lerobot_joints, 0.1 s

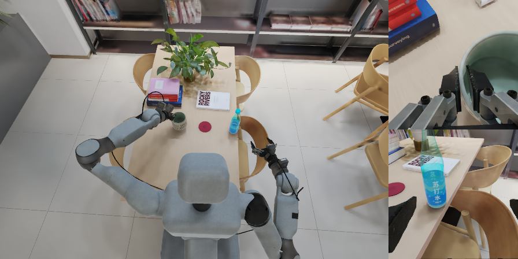R joints -100 62 73 133 41 -31 -27, 419 -325 166, 92 28 -27, 28 -96 -2, 100. L joints -37 -32 79 -99 -101 35 -13, 623 191 97, 57 -29 -77, -49 -87 -3, 9. Camera -186 9 1271, 51 3 -86, 4 -100 -2
{"right_j1.pos": -100.1, "right_j2.pos": 62.2, "right_j3.pos": 72.7, "right_j4.pos": 132.8, "right_j5.pos": 41.3, "right_j6.pos": -31.4, "right_j7.pos": -26.8, "right_grip.pos": 100, "left_j1.pos": -37.3, "left_j2.pos": -32.3, "left_j3.pos": 78.9, "left_j4.pos": -99.5, "left_j5.pos": -101.1, "left_j6.pos": 35.1, "left_j7.pos": -13.3, "left_grip.pos": 9}

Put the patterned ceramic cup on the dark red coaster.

{"right_j1.pos": -100.1, "right_j2.pos": 62.2, "right_j3.pos": 72.7, "right_j4.pos": 132.8, "right_j5.pos": 41.3, "right_j6.pos": -31.4, "right_j7.pos": -26.8, "right_grip.pos": 100, "left_j1.pos": -37.7, "left_j2.pos": -40.7, "left_j3.pos": 78.9, "left_j4.pos": -100.5, "left_j5.pos": -108.5, "left_j6.pos": 32.5, "left_j7.pos": -22.4, "left_grip.pos": 0}
